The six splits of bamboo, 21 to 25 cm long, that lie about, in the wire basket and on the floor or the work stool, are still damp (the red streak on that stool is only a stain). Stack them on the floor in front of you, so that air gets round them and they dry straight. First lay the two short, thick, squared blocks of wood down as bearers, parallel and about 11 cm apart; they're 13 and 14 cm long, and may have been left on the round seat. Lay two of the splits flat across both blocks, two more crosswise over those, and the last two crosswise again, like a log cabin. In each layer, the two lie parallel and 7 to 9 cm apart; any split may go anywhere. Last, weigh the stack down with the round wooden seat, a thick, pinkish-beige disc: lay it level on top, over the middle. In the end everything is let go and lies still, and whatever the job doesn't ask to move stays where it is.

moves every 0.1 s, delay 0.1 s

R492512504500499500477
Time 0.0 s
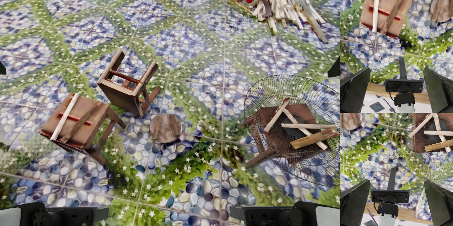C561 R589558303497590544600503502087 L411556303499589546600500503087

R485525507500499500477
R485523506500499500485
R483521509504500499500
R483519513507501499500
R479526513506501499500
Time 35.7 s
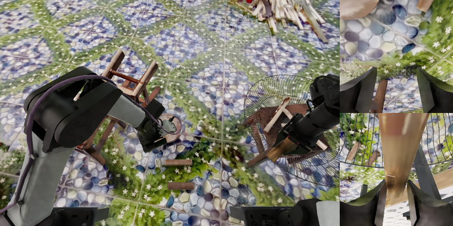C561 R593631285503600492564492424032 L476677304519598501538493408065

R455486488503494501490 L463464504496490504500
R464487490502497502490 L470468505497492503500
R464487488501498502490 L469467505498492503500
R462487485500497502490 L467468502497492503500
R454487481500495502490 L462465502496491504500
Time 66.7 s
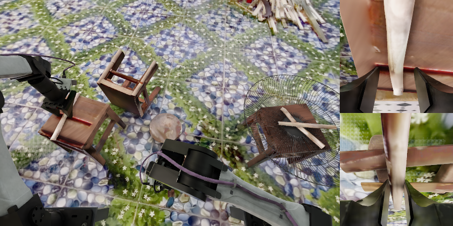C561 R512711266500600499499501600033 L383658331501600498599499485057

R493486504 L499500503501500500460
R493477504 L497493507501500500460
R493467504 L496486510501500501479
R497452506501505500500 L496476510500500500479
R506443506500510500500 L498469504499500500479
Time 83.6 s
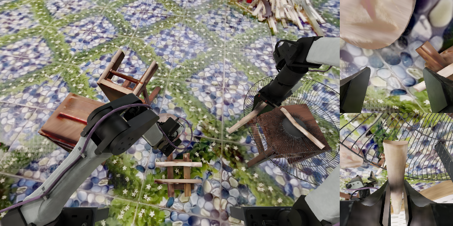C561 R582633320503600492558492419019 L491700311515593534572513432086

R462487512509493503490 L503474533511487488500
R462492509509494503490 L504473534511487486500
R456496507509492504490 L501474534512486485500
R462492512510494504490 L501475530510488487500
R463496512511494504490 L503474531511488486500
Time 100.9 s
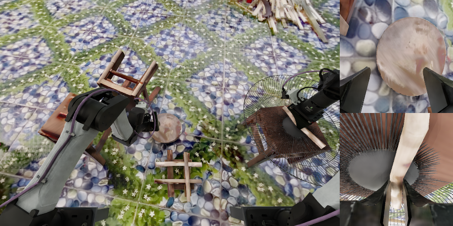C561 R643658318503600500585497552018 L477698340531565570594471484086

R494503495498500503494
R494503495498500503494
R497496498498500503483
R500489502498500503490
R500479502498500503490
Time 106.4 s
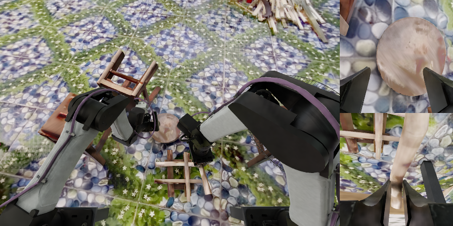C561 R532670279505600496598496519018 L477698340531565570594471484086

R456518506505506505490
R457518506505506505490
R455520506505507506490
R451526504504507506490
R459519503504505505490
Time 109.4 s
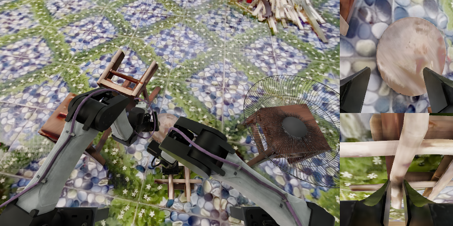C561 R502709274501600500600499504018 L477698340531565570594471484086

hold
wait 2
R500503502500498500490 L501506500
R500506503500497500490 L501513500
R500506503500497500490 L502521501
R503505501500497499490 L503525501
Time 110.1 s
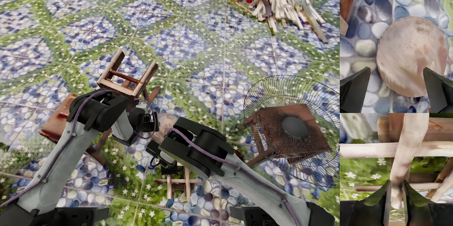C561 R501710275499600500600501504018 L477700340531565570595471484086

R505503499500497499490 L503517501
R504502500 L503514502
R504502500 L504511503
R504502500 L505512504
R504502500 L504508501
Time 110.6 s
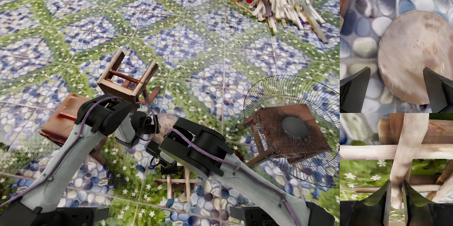C561 R501710275499600500600501505018 L477708341531565569595471484086

R503502500 L504507500
R502501500 L504507500
L504508501
L504508500
L504507499
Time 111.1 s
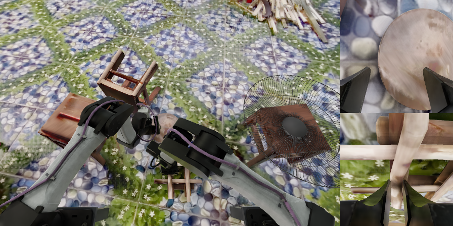C561 R501711274500600500600500507018 L477711341531565569595471484086

L504507500
L504505500
L504503499
L504501499
L504500500
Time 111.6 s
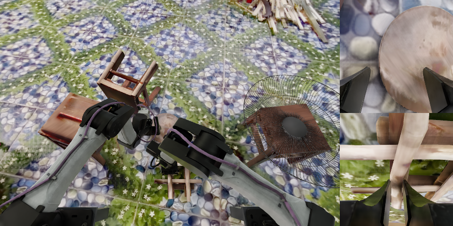C561 R501711274500600500600500507018 L477714341531565570594471484086

L504500500
L504500500
L503500499
hold
L501501499
L501501498
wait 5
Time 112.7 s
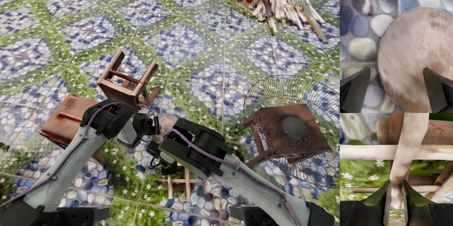C561 R501711274500600500600500507018 L477713342532564570594471484086

hold
hold
R501500500500500500528
R501500500500500500528
R500500500500500500524
hold
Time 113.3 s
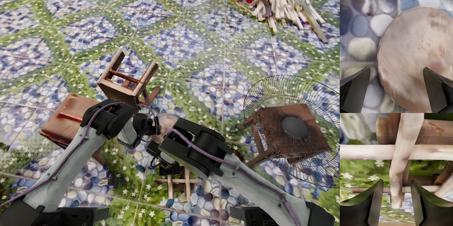C561 R501711274500600500600500507044 L478713341531564570594471484086

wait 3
R496492502
R492485504
R492476504
R493468505
R497458514500500501500 L506501501
R501452524501500503500 L513502503
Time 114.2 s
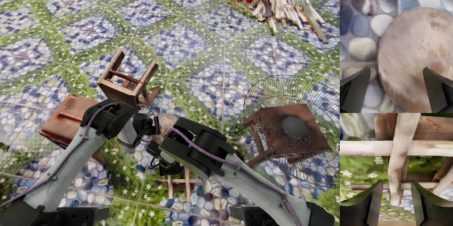C561 R502708274500600500600500507045 L477713341531564570594471484086

R504455526502499504500 L516502504
R512466533502499505540 L515501507500501500500
R515478537503497506540 L510500508500503500500
R516485541504496508528 L508499509500504499500
R507486533504496508500 L507498508501505499500
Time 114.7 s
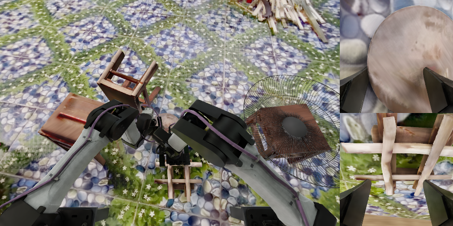C561 R508698284497600501600502505084 L481715342531565569595472484087

R503486537506495510500 L510497509501507499500
R500486542507495512500 L513497510501509498500
R503487548508495513500 L516497510501512498500
R501486542507496511500 L515497508500511498500
R503488542507496510500 L517496506500513497500
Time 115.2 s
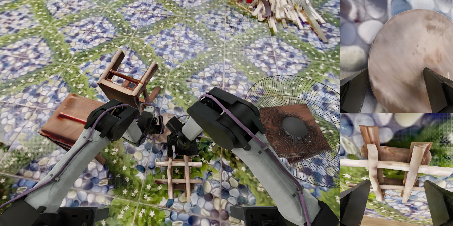C561 R516699295490599504599509506086 L483715344532565569595474481087

R504489542507495511500 L519496506500514497500
R505491548508494512500 L521496506500515496500
R501491542508495510500 L519496505500514496500
R503494545508495510500 L519496504499514496500
R504497544508495510500 L521496503499515496500
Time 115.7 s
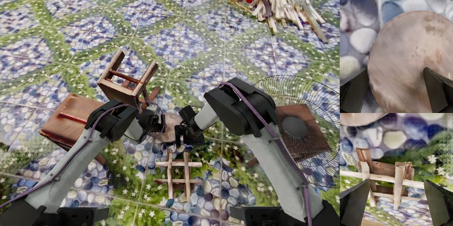C561 R523698308483598508598517508086 L486715346536565566593474474087

R508500547507495511500 L523496504499516496500
R507501537506496509500 L520496502500514496500
R511503536505496508500 L520496501499515496500
R510503536506495509500 L521496500499515496500
R511504543506494510500 L524496500499516496500
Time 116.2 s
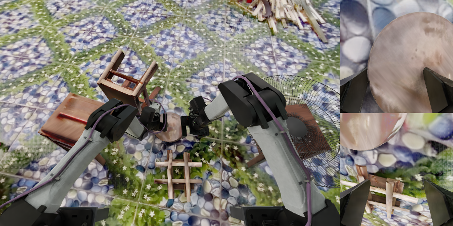C561 R528699321474596513596525510086 L489715348541566563591475467087

R508502533505495508500 L521497499499515496500
R511501534505496508500 L522497498499516496500
R512502532504495508500 L524496497499516496500
R512504534504495509500 L525496497499517495500
R509502524502495507500 L522496495499515495500
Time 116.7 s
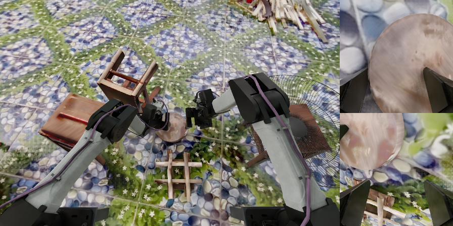C561 R534701336465592520593532515086 L492715350547566559588475459087

R509501518501496506500 L525497494499517495500
R506500515501496505500 L526497494499517496500
R505501515501496505500 L527497494499518496500
R501500509500496504500 L527497491498518496500
R500499505500497503500 L528497489498519496500
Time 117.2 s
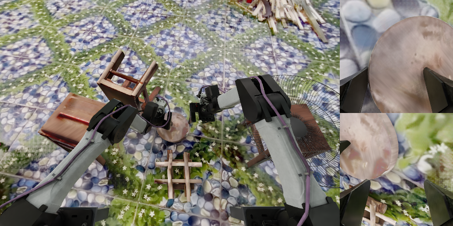C561 R538703344460589522591536518086 L496715352552565555583474451087

R499498501499498503500 L529497488498519496500
R497498501500498503500 L526497487498517496500
R497498501 L526497486498516496500
R498498502 L527497485497516496500
R499499502 L529497485497517495500
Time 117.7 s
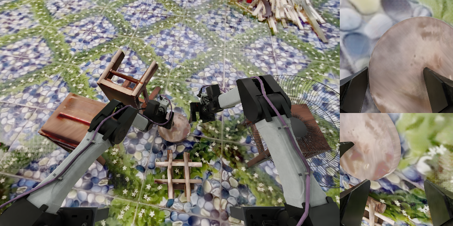C561 R538702344459589521591538519086 L499715353556566550579475444087

R499499503 L528497484498517495500
L526497483498516495500
L523497483497514495500
L522497484497513495500
L521497484497512495500
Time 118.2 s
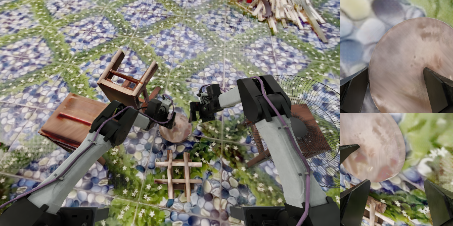C561 R538702345457588521590539520086 L501715353559566547576475440087

L520497484497512495500
L520497484498511495500
L520497485497511495500
L519497485497510495500
L515497487497508496500
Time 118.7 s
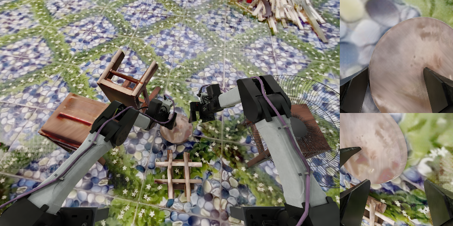C561 R538702344457588521590539520086 L503715351561566544573474437087

L509498491498506497500
L503498496499503498500
hold
L498499501
L498499502
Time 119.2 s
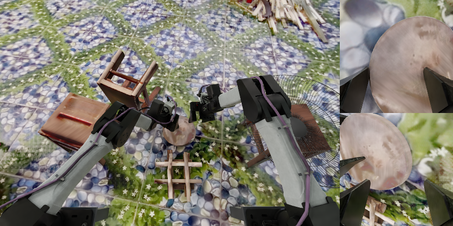C561 R538702344457588521590539520086 L507715348566564538568471432087

L498499502
L498499502
L498499502
L498499502
L498499502
L498499502
L498499502
L498499502
L498499502
L498499502
L498500502
L498500501
R495499502499500499500 L493489509
R489499504 L489478517502499499500
R482506507498499499500 L491470515
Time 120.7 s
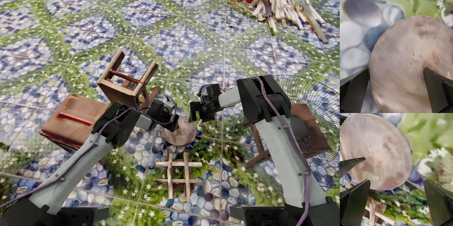C561 R538702345457588521590539520086 L507715348567564538567470432087

R478515506496499499500 L494463517
R480522499495499498500 L492456514506501500500
R488524490494499498500 L491449510509504500500
R496516486494500497500 L485457503514510499500
R500508491496501498500 L482467501519514498500
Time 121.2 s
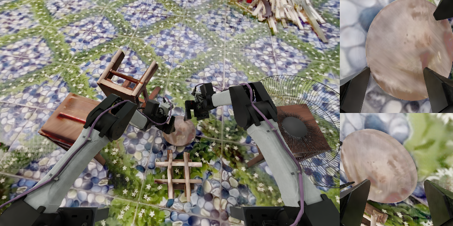C561 R532708349456588519589540522086 L501709340567567531565466432087

R499501496 L488476510519512498500
R498498500 L486483507520513498500
R498499500 L487482507523515497500
R498499500 L483486501525517496500
R498499500 L481488501526518496500
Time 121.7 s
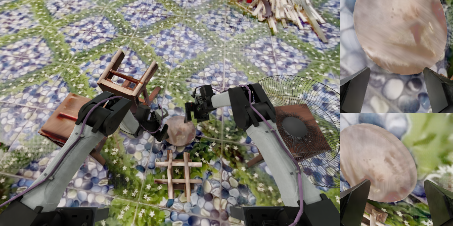C561 R532709347457589517590540520086 L493709330574562525551472419087

R498498500 L489485512524514496500
R498498500 L491492510523513496500
R498498500 L491500506520512497500
R498498501 L489507500518511498500
R499498501 L487512497513507500500
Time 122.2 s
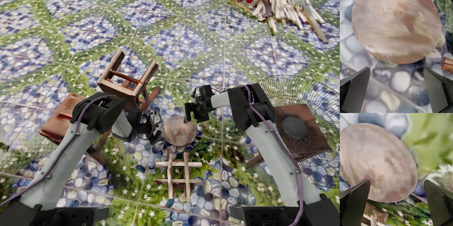C561 R532709347458589517590539519086 L489706329582552523534488407087

R500496501 L489516497509505501500
R500494502 L493514501508503501500
R500492502 L494514505507502501500
R500491501 L495512509507501501500
R500490502 L495509512507500501500
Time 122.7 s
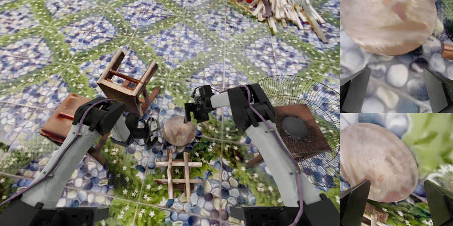C561 R532709347458589517590539519086 L487711325585550520527492404087

R500490502 L495505513507499501500
R499489504 L495504512506499501500
R499489504 L496503512506499501500
R499489504 L496503512505499501500
R499489504 L495503512505498501500
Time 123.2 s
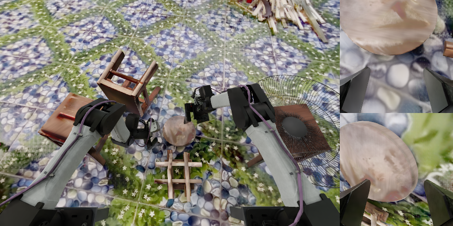C561 R532710346458589516590539519086 L487712325585549519525494403087

R499489504 L495504512505498501500
R499489506 L495504509504498501500
R499491506 L497503506502498501500
R499494504 L498498504
L499494504
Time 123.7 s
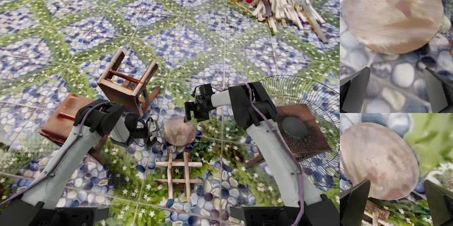C561 R532707347458589517590539519086 L486713327585548521526497403087

R501502498 L499492504
R501503499 L499493503
R500502500 L499493503
L499492505
R500502500 L500492505
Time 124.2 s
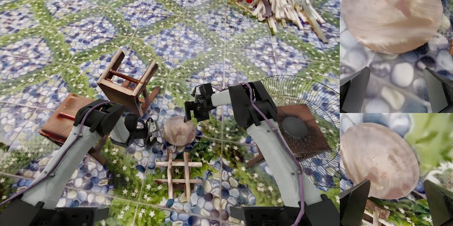C561 R532706347458589517590539519086 L486713326585548521526497403087

R500502500 L499492505
L500492507
R501502500 L502490510
L503490512
L502492509
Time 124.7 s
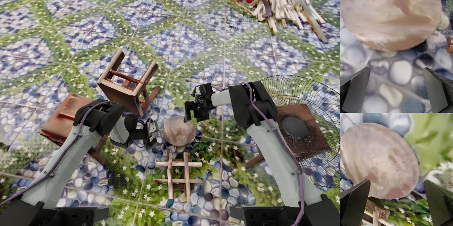C561 R532706347458589517590539519086 L485712326584549522527497404087

L501497503
hold
L499503497
L499502497
L499502497
L500502497
L499502497
L500502498
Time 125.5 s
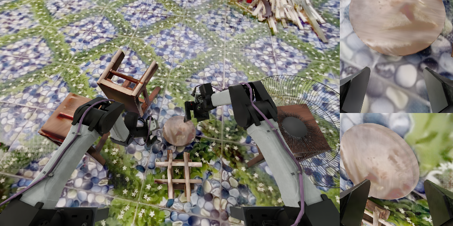C561 R532706348458589517590539520086 L486710328584548523527499404087

R500502499 L500502498
R500502498 L500502498
R501502498 L500502498
R501503497 L500502498
R501503497 L499502498
R501503497 L500502498
R501503497 L500502498
R501502497 L500502498
R501502497 L500502498
R500502497 L500502498
R500502497 L500502498
R500502497 L500502498
R500501498 L500502498
L500502498
L500501499
L499502499
L500502499
L500501498
L500501499
hold
L500501498
hold
R499506494502500500500 L504506500498500505500
R498510490504499501500 L508510501497499509500
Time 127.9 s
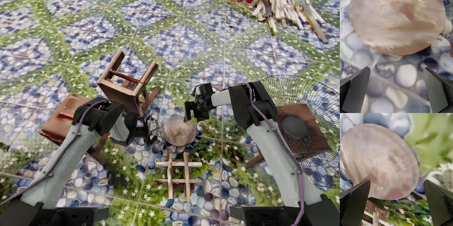C561 R532707347458589517590539519086 L486711328584549523527499404087

R497509492505499501500 L508509502498499509500
R493504503508499502500 L510508503499499509500
R489500512511499503500 L509507504499499509500
R489500511511499503500 L508505507499499509500
R490500508509499502500 L508504508500499508500
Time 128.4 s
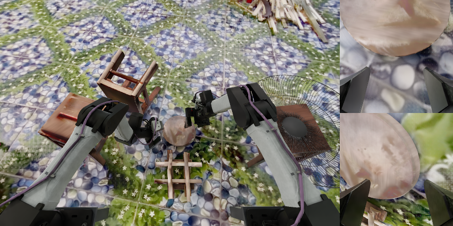C561 R533712340458589517590539520086 L488715327579557522529497404087

R491498509508500502500 L506502507500499506500
R491498510508500502500 L507502507500499506500
R492499508508500502500 L508502507500499507500
R493499508507500502500 L508501507500500506500
R493498509507500501500 L507500505501500505500
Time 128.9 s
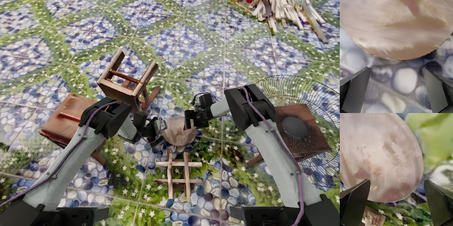C561 R532714339457588520589539523086 L489717328574563522530497405087

R493496511506500501500 L504498504501500503500
R494496511505500501500 L503497505
R495496510504501501500 L504496505
R495496510504501501500 L504496505
R496497509504501501500 L504496505
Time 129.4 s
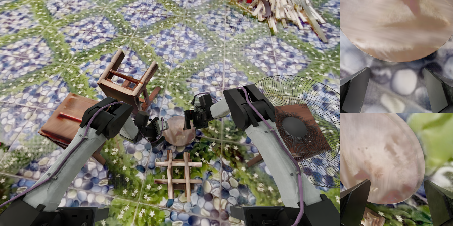C561 R531714339456587522589539524086 L490718328572566522531497405087

R497497507503500500500 L504496505
R499498505 L504496504
R500498503 L503496504
R500498502 L502496504
R500498502 L502496503
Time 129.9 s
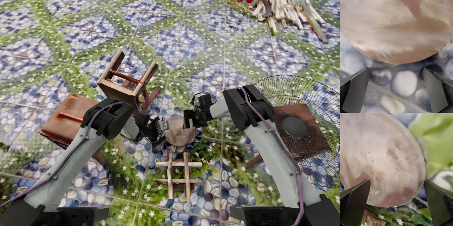C561 R530714341456586524589539524086 L490718328572566522531498405087

R499498502 L502496503
R499498502 L501496503
R499498502 L501496503
R499498502 L501496503
R499498501 L501496503
R500498502 L502496503
R500498502 L501497502
R500498502
R500498501
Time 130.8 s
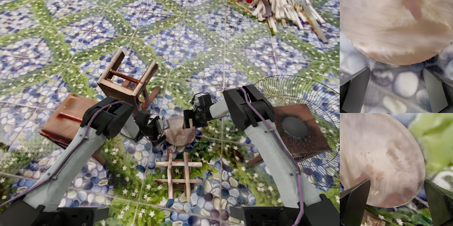C561 R530714341456586524589539524086 L491717329572566522531498405087

R500498501
R500498501
R500499501
R500499501
R500499501
R494499498500499500500 L505501501
R490500495500498500500 L510501503
R490500495 L511501503
R489499495500497501500 L511499505501500499493
R488498494499497503500 L507499504500499499493
R486497493499497504500 L504499505500499499495
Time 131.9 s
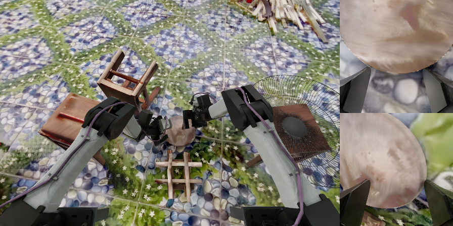C561 R530714340457587524589537525087 L494716330573565522528500404083

R486497493499497504500 L504498506
R486497493498497504500 L504498506
R487496496499497504500 L503498507
R489495498500497503500 L503497508
R489494501501498503500 L502497509501498499500
R489494500501498503500 L502496509
R489494500500498503500 L502496509
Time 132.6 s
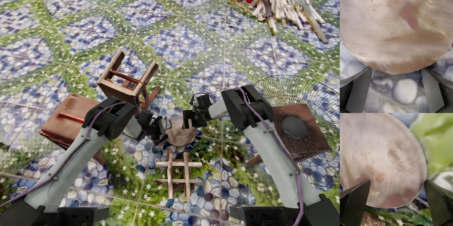C561 R530714340457587524590537525087 L494716330573565521528500404081

R489494500500498503500 L502496509
R489494500500498503500 L502496509
R489494500500498503500 L502496509
R489494500500498503500 L502497509
R490494500500498503500 L502496509
R490494500500498503500 L502496509
R490494501500498503500 L503496509
R491494500500498503500 L503496508
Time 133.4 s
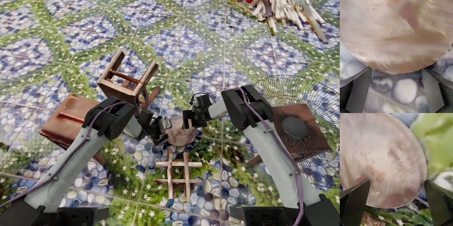C561 R529714340458587525590537525087 L494716330572566521529498404081

R491494501500498503500 L503496508503499499500
R491495501500498503500 L503496509503499499500
R491495501500498503500 L503496508503499499500
R491495501500498503500 L503496509503499499500
R491495501500498503500 L503496509503499499500
R491495501500498503500 L503496509504499499500
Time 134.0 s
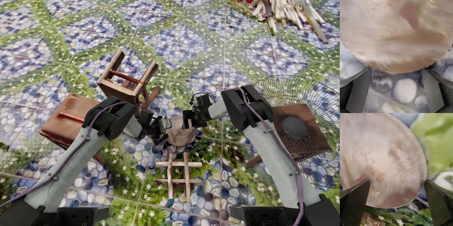C561 R529714340458587525590536525087 L494716330572566520529497404081

R491495501500498503500 L503495509504499499500
R491495501500498503500 L503495509504499499500
R491495501500498503500 L503495509504499499500
R491495501500498503500 L503495509504500499500
R491495501500498503500 L503495509504500499500
R491494501500498503500 L503495509504500499500
R483491499500497506500 L514485513507502495500
R477488497499495508500 L522477516509504492500
R474487496499495509500 L526474518510505491500
R472485497499494510500 L531469518511507489500
R470483497499494511500 L536464519512508487500
R470483497499494512500 L536464519512508486500
R472482496498495511500 L534462518511508487500
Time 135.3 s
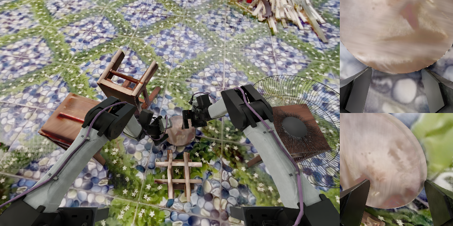C561 R529714341458587525590536526087 L494716330572566520530497405081

R474482494498495510500 L533460516511508488500
R476481492497496510500 L532458515510507488500
R477480490497496509500 L530456514510507488500
R478481487496496509500 L531453513510508488500
R479481487495496509500 L531451513510508488500
